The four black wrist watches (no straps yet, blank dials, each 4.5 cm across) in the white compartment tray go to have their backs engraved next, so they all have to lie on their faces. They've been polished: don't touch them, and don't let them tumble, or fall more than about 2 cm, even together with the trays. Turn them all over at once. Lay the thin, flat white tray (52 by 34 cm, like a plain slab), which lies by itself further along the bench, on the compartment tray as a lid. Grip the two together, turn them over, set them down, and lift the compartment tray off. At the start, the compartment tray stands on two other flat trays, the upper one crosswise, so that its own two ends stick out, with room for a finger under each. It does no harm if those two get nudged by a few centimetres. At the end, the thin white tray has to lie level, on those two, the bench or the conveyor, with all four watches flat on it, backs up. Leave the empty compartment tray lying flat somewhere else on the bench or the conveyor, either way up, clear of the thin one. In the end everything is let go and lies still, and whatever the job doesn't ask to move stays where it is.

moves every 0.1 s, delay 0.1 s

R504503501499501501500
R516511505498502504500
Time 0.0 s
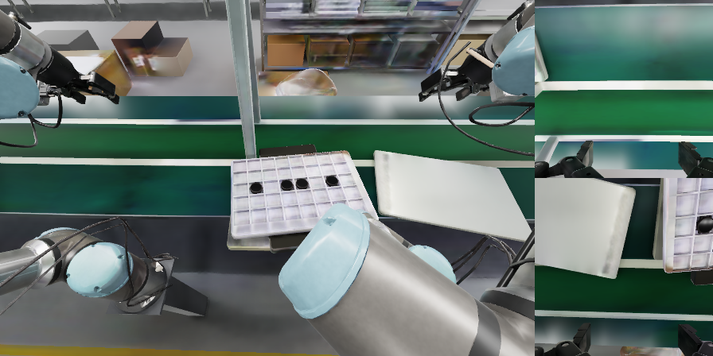C554 R608579373503588548400502501087 L387582378502588547400501503087

R536524509495505509500
R560540512492508516500
R584557511491512523500
R607572506491516530500
R589559502493513525500
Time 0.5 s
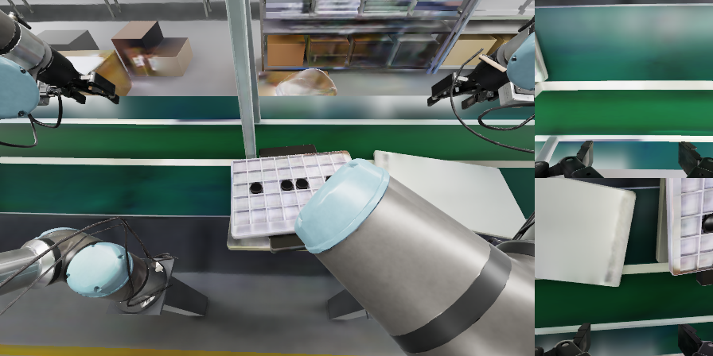C554 R624589376493590542401488509087 L387582378502588547400501503087

R602569492495517529500
R614578479498520534500
R593563480499517527500
R606575465503521532500
R577555471503516524500
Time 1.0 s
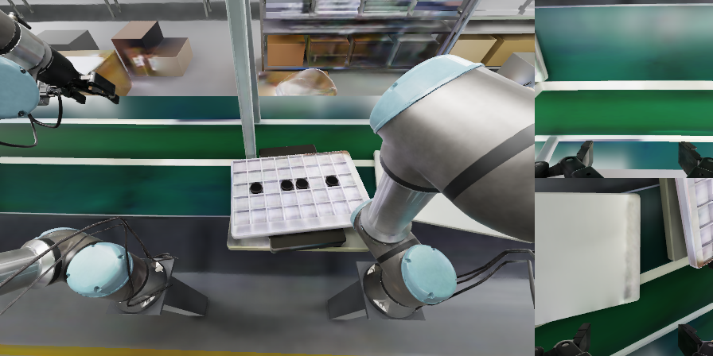C554 R652609373474587541411462525087 L387582378502588547400501503087

R591568455507521529500
R600579438511527533500
R582565446510523528500
R588574430514528530500
R563554446511521522500
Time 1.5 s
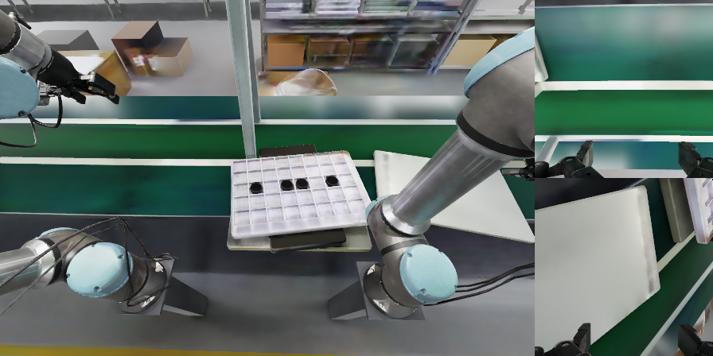C554 R679629359460573555435435539087 L387582378502588547400501503087

R568563431515525524500
R568570419518529525500
R554557432515524520500
R553562424517527521500
R547561422517528519500
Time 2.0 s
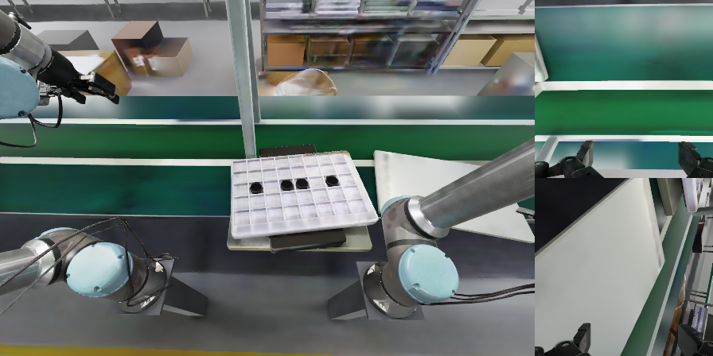C554 R699649339461553575464416541087 L387582378502588547400501503087

R542560421518528518500
R534554427516526516500
R525542443513521512500
R515528462509514508500
R509516477505508504500
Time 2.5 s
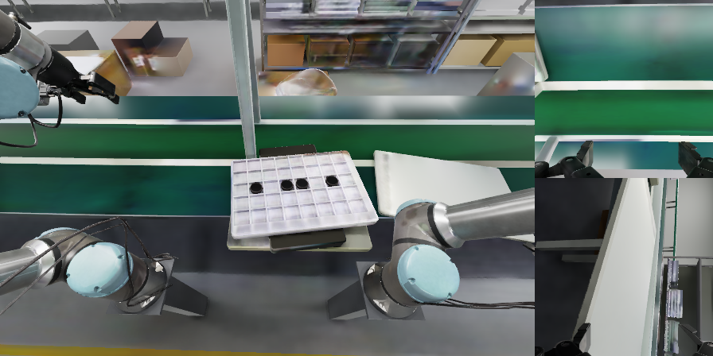C554 R711666316477532592491405531087 L387582378502588547400501503087

R505508488503504502500
R503504494
R502502497
R501501499
hold
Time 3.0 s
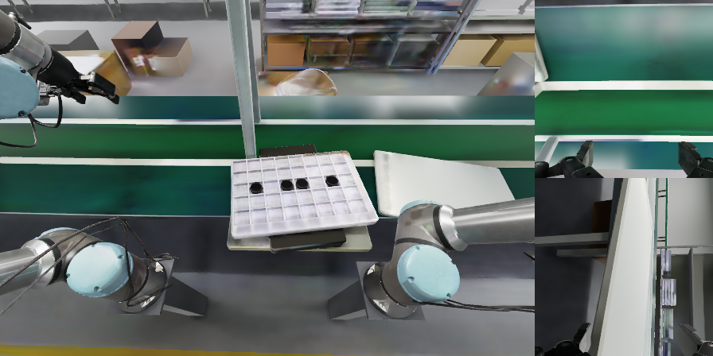C554 R712668313480529593494404529087 L387582378502588547400501503087

hold
hold
hold
R500503500502500500461 L501506498497503501500
R500505500504500501461 L502511496494507502500
R500508500505500501461 L503517494491510503500
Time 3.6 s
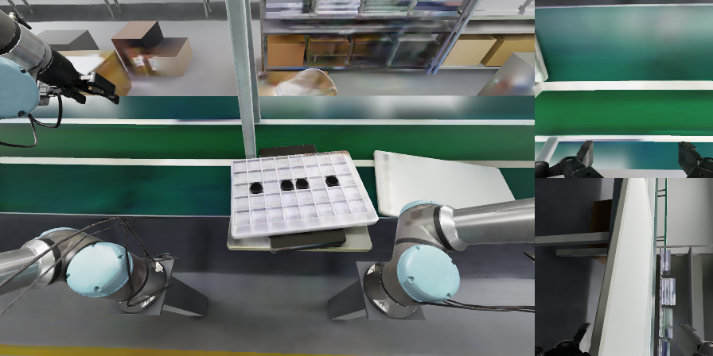C554 R712668313480529594494404528087 L387582378502589546400500504087

R500508500505500501490 L503516494491510502500
R500509500506500502474 L504518493490511502500
R500509500507500502488 L504519491489512502500
R500510500507500502500 L504520490488513502500
R500509500507500502500 L504518491489512502500
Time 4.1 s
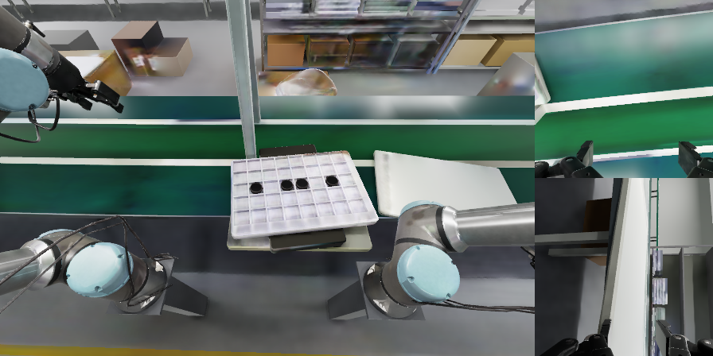C554 R712671313480523595495403522048 L388587376504593537401499515087

R500509500507500501500 L504518490489512501500
R500510500507500501500 L504518490489513500500
R500510500507500501500 L504519489488513500500
R500509500506500501500 L504517490490512500500
R500510500507500502500 L504517489489512499500
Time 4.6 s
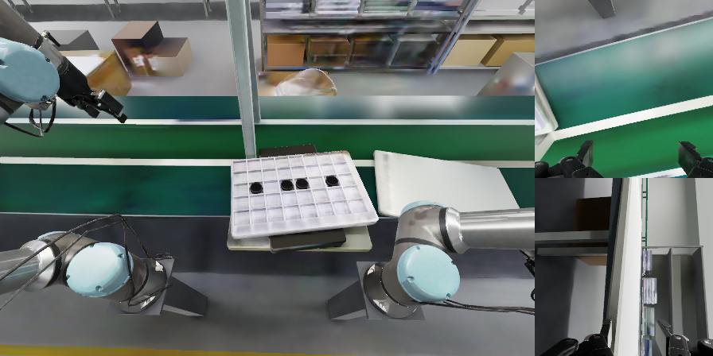C554 R712674313479515597497401514048 L389594373508597523404500529087

R500510500507500502500 L504517488489513498500
R500511500508500502500 L505518486488514498500
R500509500507500502500 L504514488490512498500
R500509500507500502500 L505514487489512497500
R500510500507500502500 L505514487489513496500
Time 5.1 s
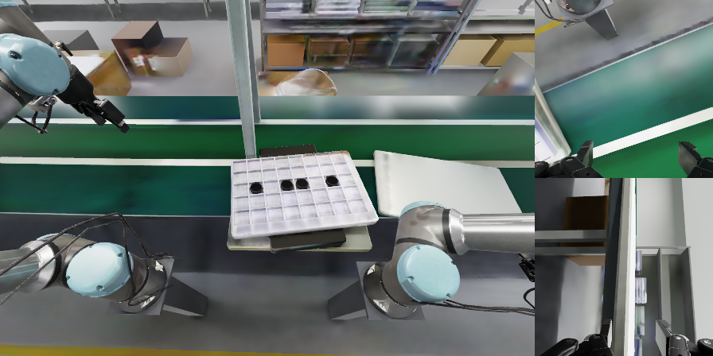C554 R712676313479508597498400508048 L391598369511599512409505540087

R500511500508500502500 L506515485488514495500
R500509500506500501500 L505512488490511496500
R499506505505500501500 L505510489491510496500
R497503511 L504509490492509496500
R496502517 L504508491493509495500
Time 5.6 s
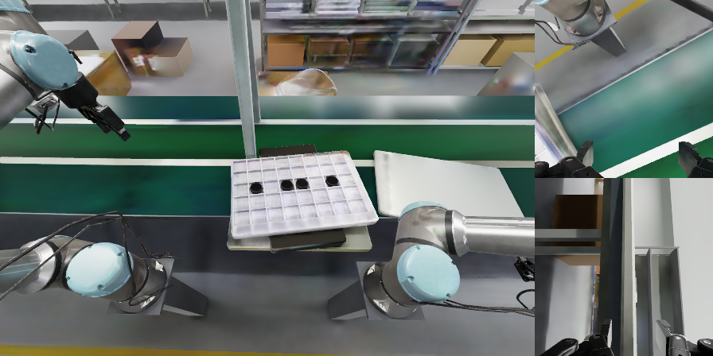C554 R712679313479501598500400501048 L392603365516599499415514550087

R495501521 L504508490493509495500
R494501524 L504508490493509494500
R494500525 L505507490493509494500
R494500525 L505507490492509494500
R494499525 L505506490492509493500
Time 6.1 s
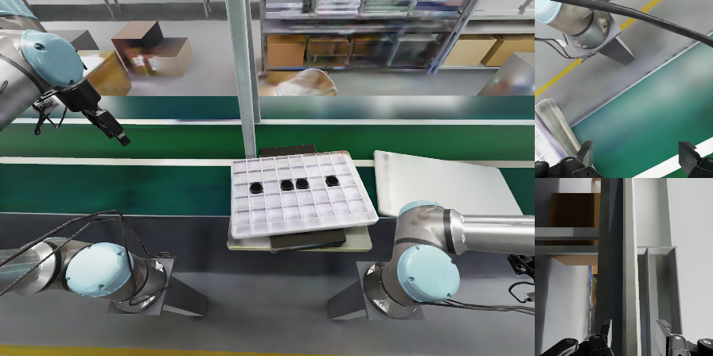C554 R711680319479499598501400499048 L393605362520597490421522557087

R494499525 L505506490493509493500
R494499525 L505506490493509493500
R495499519499500499460 L507506487491511490500
R496498513499500499460 L509507485489513487500
R498498507499500500460 L508506487490512488500
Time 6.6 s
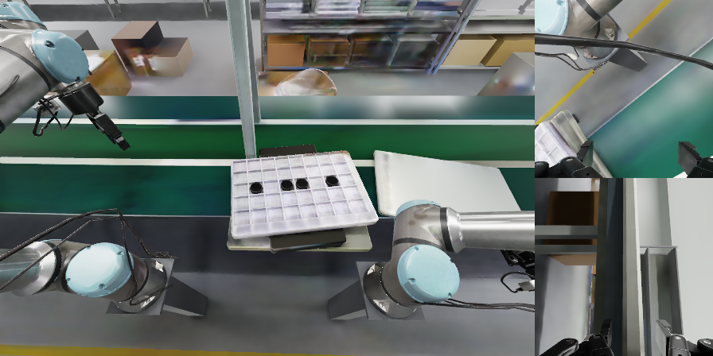C554 R709680327479500598500400500048 L395607358527594478430535562087

R499498504 L510505485490513484500
R499499502500500500464 L512504485489513482500
R499499501500500500479 L513502485489513478500
R499499501500500500480 L515500485489513475500
R499496501502500501480 L515498487490512473500
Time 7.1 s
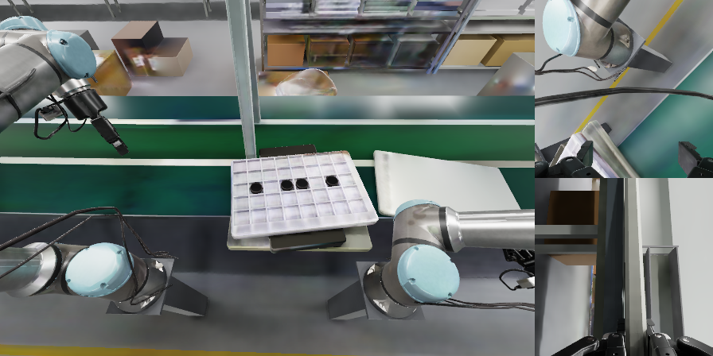C554 R709680327479500598500400500020 L398609354538586464445552566087

R500493500503500502480 L516495490491511471500
R500490500503500502490 L512495493493508477500
R501488499 L508496497496505484500
R500488500 L504497499498502491500
R500488500 L502499500499501495500
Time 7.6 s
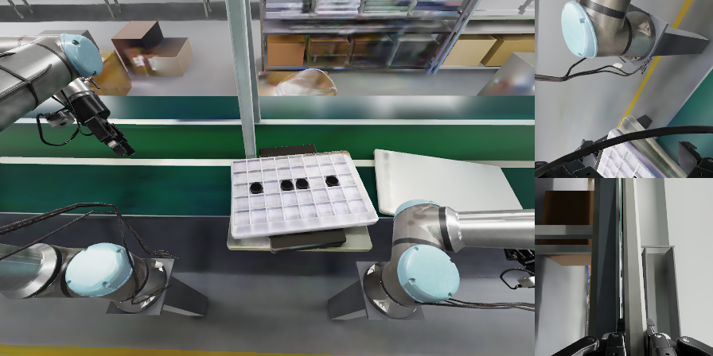C554 R709677328479498598502400498020 L402608351553570452467569565087

R501488499
R501489499
R501490499
R500490499
R500491499
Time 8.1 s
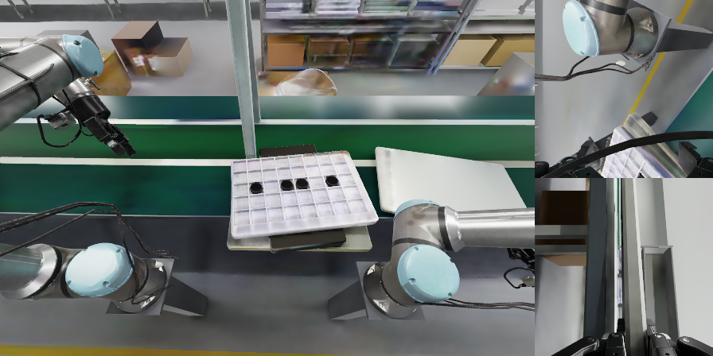C554 R709674328479497598502400498020 L402608351555568452470570564087

R500492500
R500493500
R500494500
R500494499
R500495499
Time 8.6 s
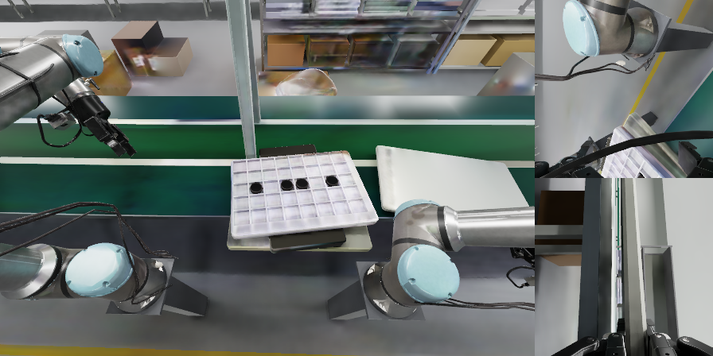C554 R709672328479497598502400498020 L402608351555568452470570564087

R500495499
R500495499
R500496499
R500496500
R500496499
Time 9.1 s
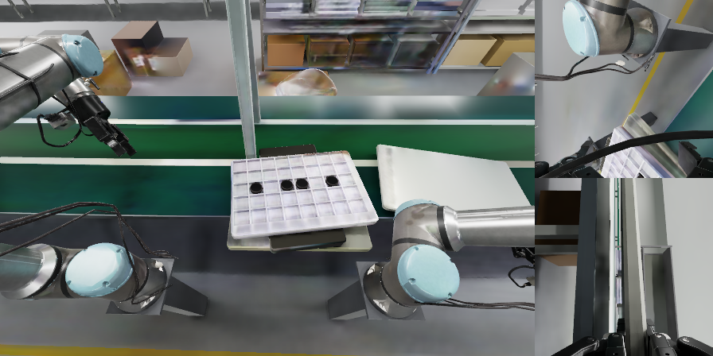C554 R709670328479497598502400498020 L402608351555568452470570565087

R500496499
R500496499
R500496499
R500496499
R500497499
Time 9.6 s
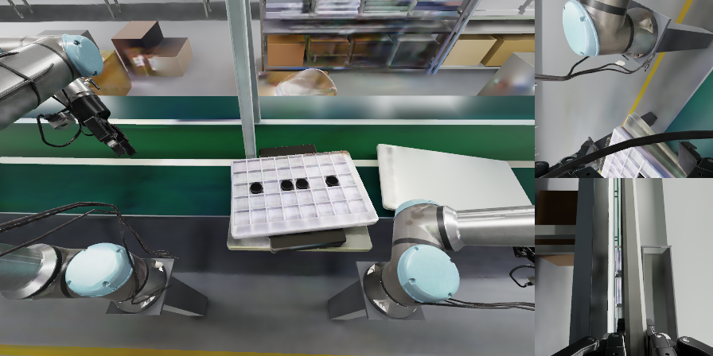C554 R709669328479497598502400498020 L402608351555568452470570565087

R500497500
R500498500
hold
hold
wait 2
R498495501 L502500501499501496460
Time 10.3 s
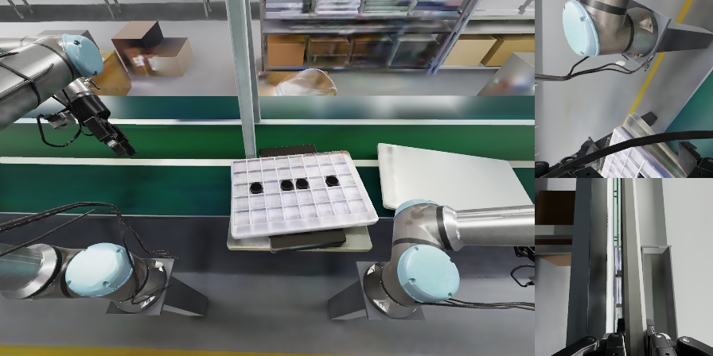C554 R709668328479497598502400498020 L402608351555568452470570565087

R496489502 L504500501499501492460
R495484504500499500490 L505501502498502488460
R494482504 L506501503498502486490
R493480505 L506500505499501485477
R492479506500498500490 L506500506499500484493
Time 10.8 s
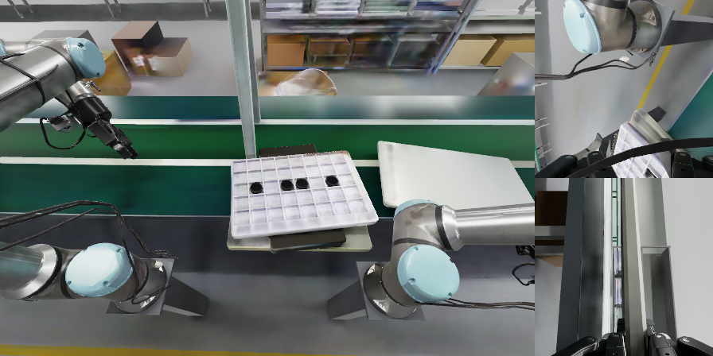C554 R708665328479497598502400497020 L404608351560563450477573564051

R491478506 L506500507499500484500
R491479506 L505500507499500484500
R490479506500498500490 L505500509500499484500
R489480506 L504500510500498484500
R488480507 L504500511501497483500
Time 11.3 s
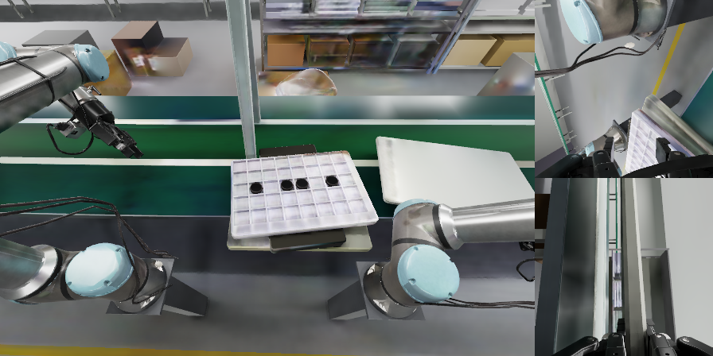C554 R705658330477497597502400497020 L406608353570550449491577563047

R488481507500498500490 L504500511501497484500
R487482507 L503500513502496484500
R486482507500497500490 L502500514502495484500
R485482507 L501500515502495484500
R486483507 L501500515502495485500
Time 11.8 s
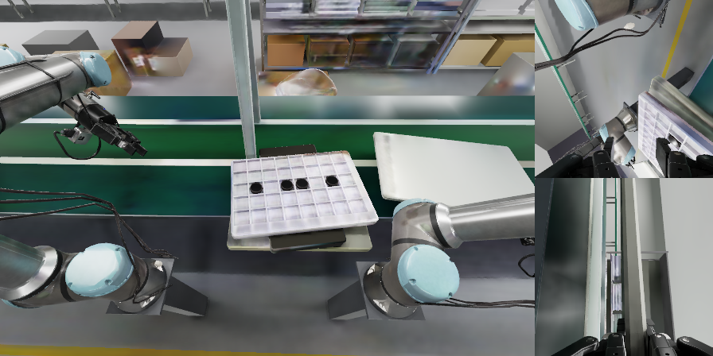C554 R701652333476497597502400497020 L407608356579538452501577563047

R485483507500498500490 L500501517503494485500
R484484508500498500490 L499502518504493485500
R483484508500497500490 L499502519504492485500
R483485508 L498502519504492486500
R482486508 L497503520504491486500
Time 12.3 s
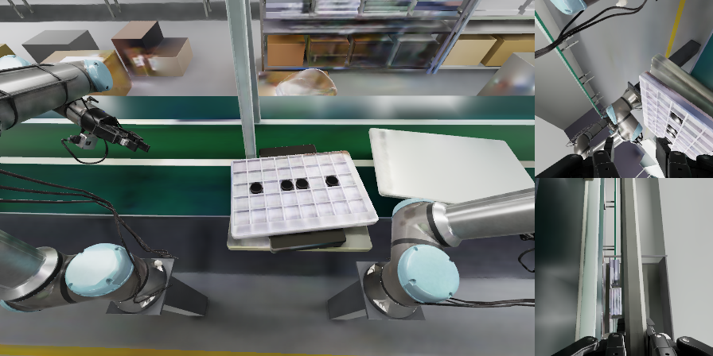C554 R697647335473497596502400497020 L407609361588526459509574566047

R482487508500497500490 L496504521504491487500
R481487508 L495505522505490487500
R481488508 L494505521505490488500
R481489508500497500490 L493506522505490489500
R481490507 L492507522505489490500
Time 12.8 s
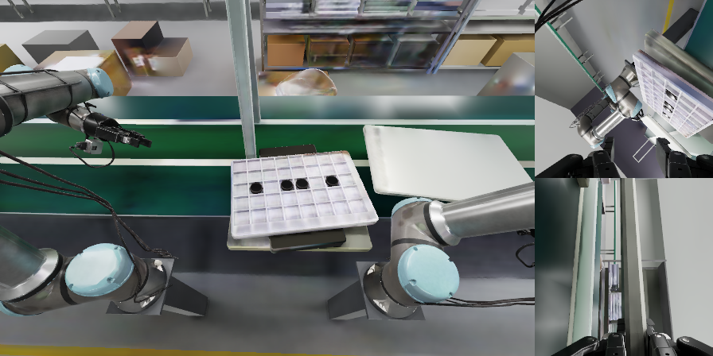C554 R692643337471497596502400498020 L406610367593516468512570570047

R481490507500497500490 L492508523505489490500
R480490507 L491508523505489490500
R484492506 L493507519505491492500
R484493506500498500490 L492508518505491493500
R484494506 L491508518505490494500
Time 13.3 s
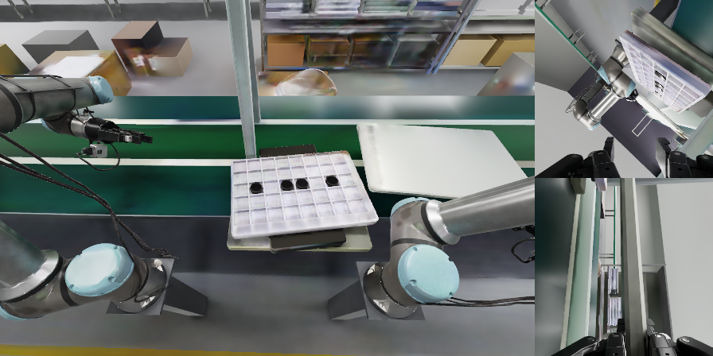C554 R687640339469497595502400498020 L404612373597507479512566575047

R483494506500497500490 L490510519505490494500
R483494506 L489510520505489494500
R483495506 L489510520504489495500
R484495505500497500490 L497509515503492496500
R485496505 L506508511502494498500
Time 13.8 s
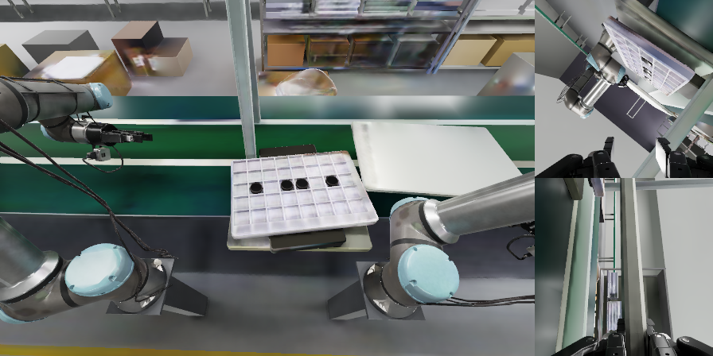C554 R682639341467497594502400498020 L401615379599502489507561579047

R485497504 L514507506501497499500
R486497504 L519507503
R486497504500498500490 L522506501
R486497504 L524505500
R487497504 L523504500
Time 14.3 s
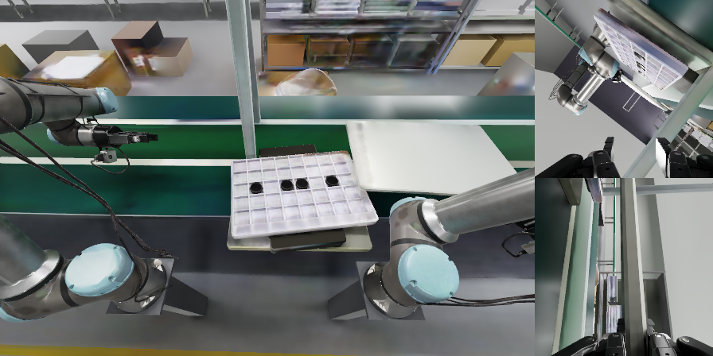C554 R677637343465497594502400497020 L406617381600500493505560580047

R487498504500498500490 L523504500
R487498504 L523504500
R487498504500498500490 L524504500
R487498504 L524504500
R486498504499498500490 L524505500
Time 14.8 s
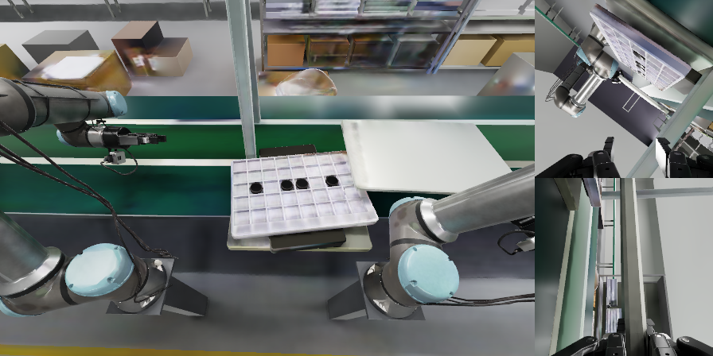C554 R674636344464497593502400497020 L412618381600500493505560580047

R486498504499498500490 L524505500
R487498504 L523504500
R487499504500498500490 L523504500
R487499504 L523504500
R487499503500497500490 L524504500
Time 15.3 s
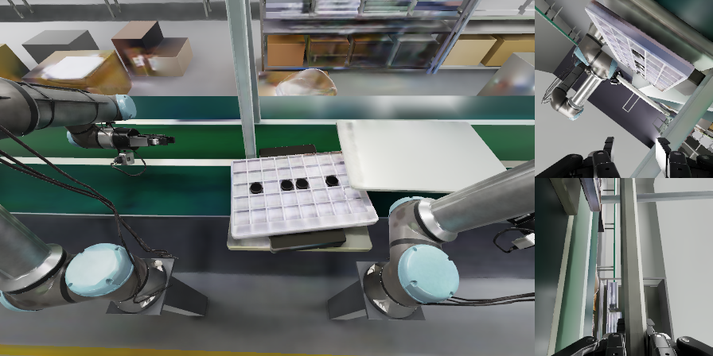C554 R670636345462497592502400498020 L419620381600500493505560580047

R486499503 L524505500
R486499503 L525505500
R486499503 L525505499
R487499503500498500490 L523504499
R487499503 L523504499
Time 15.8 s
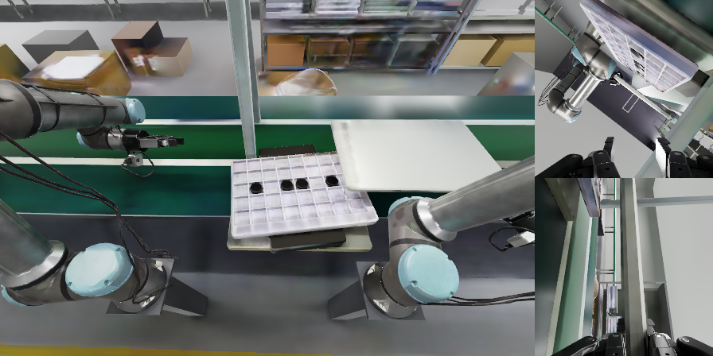C554 R666635346460497592502400498020 L426621380600500493505560580047

R487499504500497500490 L523504500
R486500504 L524504500
R486500504 L524505500501499500500
R486500503 L524505500
R486500503500498500490 L524505500
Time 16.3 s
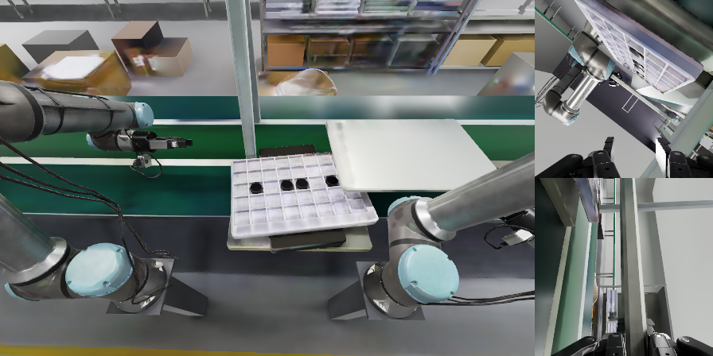C554 R662635348458497591503400498020 L433623380600500493505560580047

R487499503 L523504500
R487500503500498500490 L523504500500498500500
R486500503 L523505499500497500500
R486500503500497500490 L524505499500496500500
R486500503 L524505499500496500500
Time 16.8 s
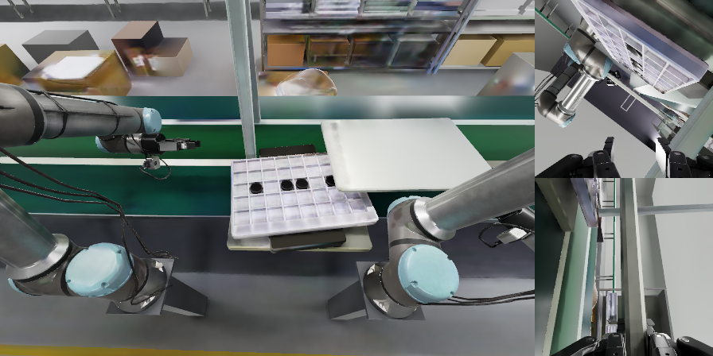C554 R658635349456497590503400498020 L441625380600500496504560580047

R486500503 L524506499500496500500
R486500503500497500490 L524506499500496500500
R486500502 L523505500500496500500
R486500502 L523506500500495500500
R486500502500498500490 L523506500500494500500
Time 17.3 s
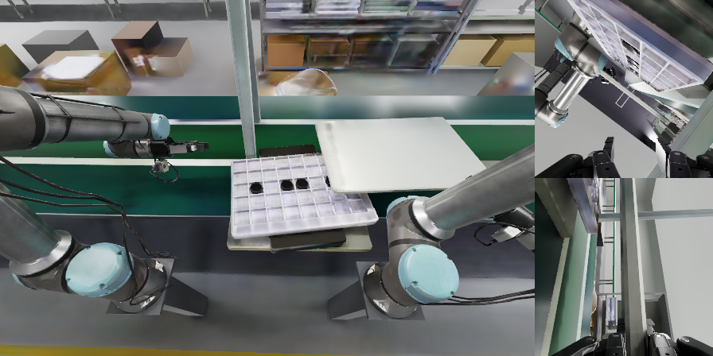C554 R654634350454497589503400498020 L447626380600500500500560580047

R486500503 L523506499501492500500
R486500503500498500490 L523506499501492500500
R486501503500497500490 L523506499501491500500
R485501503 L523507499500491500500
R487501502 L521506499500492500500
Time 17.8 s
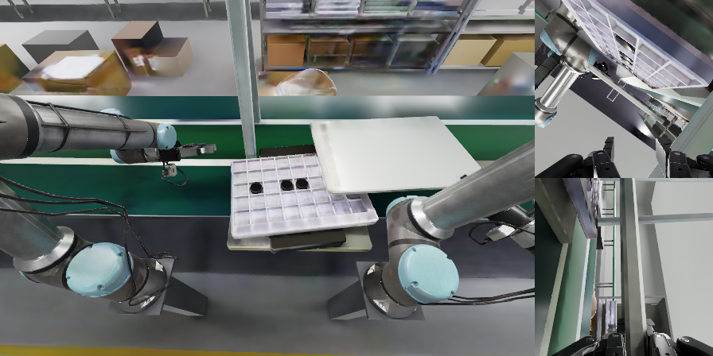C554 R650634350453497588503400498020 L454628380600500507494560580047

R484500503500497499490 L516504499496494500500
R482500503500497499490 L510502500492496499500
R479500503500496499490 L506501500488498498500
R478501503500496500490 L503500500486499498500
R477501503500496500490 L502500500485500497500
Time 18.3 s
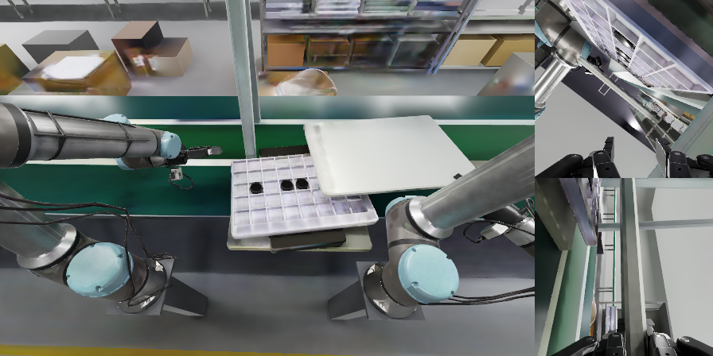C554 R645634351450497587502400498020 L459630379599500513490565576047

R476501503500496500490 L501500500484500497500
R475501503500496500490 L500499500483500497500
R476501503500496500490 L500500500483500498500
R476500503499496500490 L506501500484497498500
R476500503499496500490 L511503500486495498500
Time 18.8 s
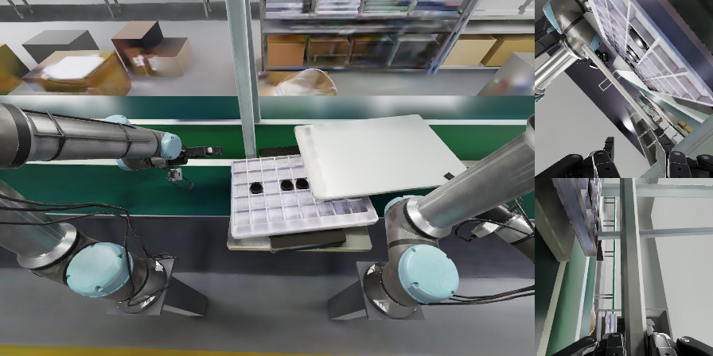C554 R638634353447497584503400498020 L459630379599500514491577564047

R475500503499496500490 L517505500487492497500
R476501503500496500490 L519506499488491497500
R476501502500496500490 L521506500488491497500
R477501502500496500490 L522506500488491497500
R477501502500496500490 L523505501488491497500
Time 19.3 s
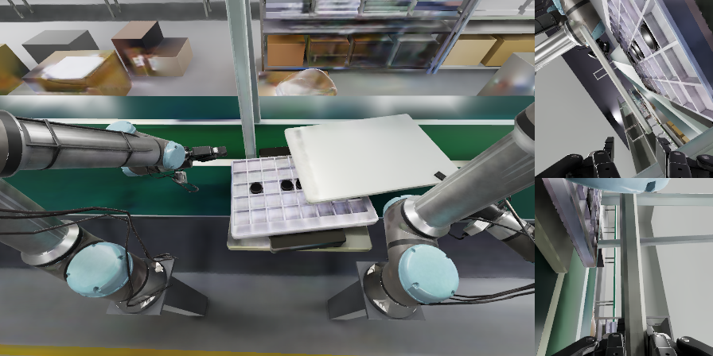C554 R631634354443497582503400499020 L463631379598500521489585551047

R478500502500496500490 L523505501488491497500
R481500501500496500490 L520504501490492497500
R481500501500496500490 L519503502489494496500
R479500501500496500490 L519503503488495496500
R478501501500496500490 L519502503487496495500
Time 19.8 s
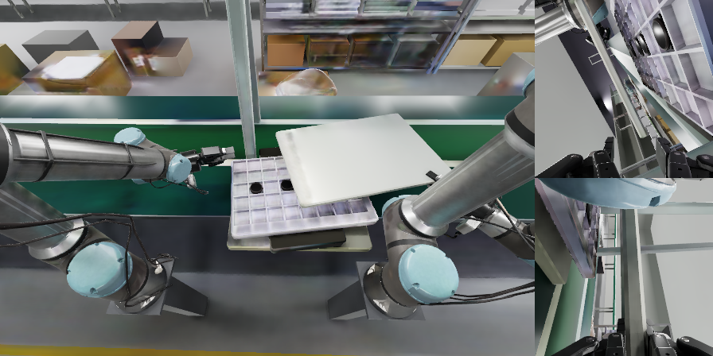C554 R624634354440497580503400499020 L470633380596501529487591539047

R477501501500496500490 L519502504486496495500
R482501500500496500490 L515501503489497496500
R483500500500496500490 L512500503490498496500
R484500500500496500490 L509500502490499496500
R484500500500497500490 L508499502490500496500
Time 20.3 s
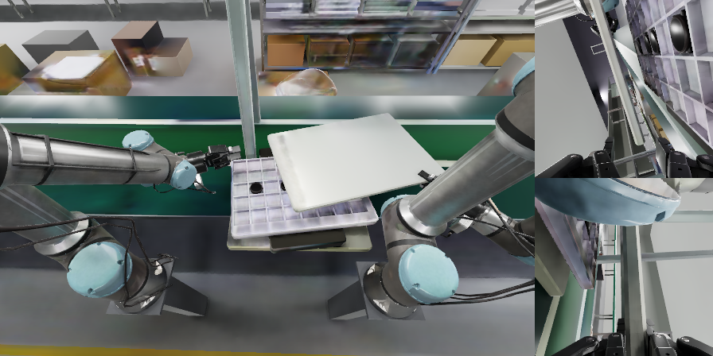C554 R618634355437497577503400499020 L475634381594500533490596527047

R484500500500497500490 L507500502490500496500
R485500500 L506500502490500496500
R486500499500497500490 L506499503491500497500
R489500499 L505499502493500497500
R490500499 L505499502493500497500
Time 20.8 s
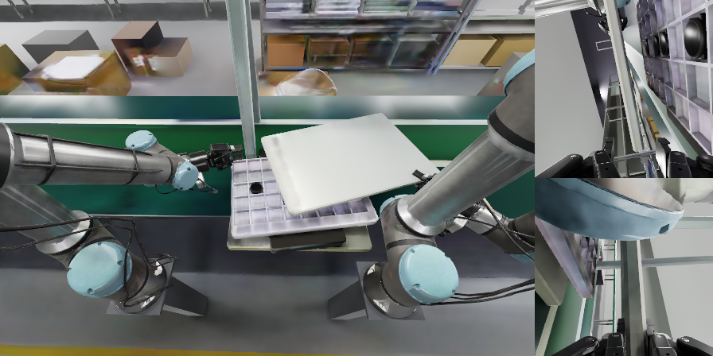C554 R614634355435497576503400499020 L477634381594500533494598517047

R490500499500498500490 L504500502494500498500
R491500500 L504500502494500498500
R491499500500498500490 L504499502495500498500
R492499500 L504500501495500498500
R493499500 L504499501495500498500
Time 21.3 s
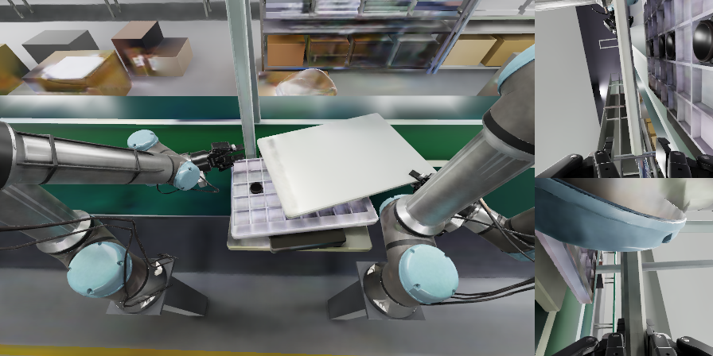C554 R611634355433497574503400499020 L478634381594500533496599510047

R493500499500498500490 L503499501496500498500
R494500499 L503499501496500498500
R494500499 L503499502497500499500
R495500500 L503499502497500499500
R495500500 L503499502
